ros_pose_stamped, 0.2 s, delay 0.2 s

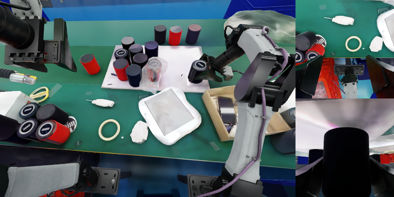R 493 -206 67, 3 50 -87, -100 8 1, 81. L 273 270 316, 47 -1 -88, 1 -100 2, 87. Camera 45 -6 546, 50 8 -86, 7 -100 -5
right_pose: {position: {x: 0.4929, y: -0.2065, z: 0.0666}, orientation: {x: -0.653, y: 0.712, z: 0.180, w: 0.185}}
right_gripper: {position: 0.0810}
left_pose: {position: {x: 0.2729, y: 0.2705, z: 0.3162}, orientation: {x: 0.971, y: 0.005, z: 0.241, w: 0.008}}
left_gripper: {position: 0.0870}

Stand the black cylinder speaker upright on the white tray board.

right_pose: {position: {x: 0.4991, y: -0.2078, z: 0.0654}, orientation: {x: -0.657, y: 0.709, z: 0.166, w: 0.195}}
right_gripper: {position: 0.0390}
left_pose: {position: {x: 0.2727, y: 0.2704, z: 0.3162}, orientation: {x: 0.971, y: 0.005, z: 0.241, w: 0.008}}
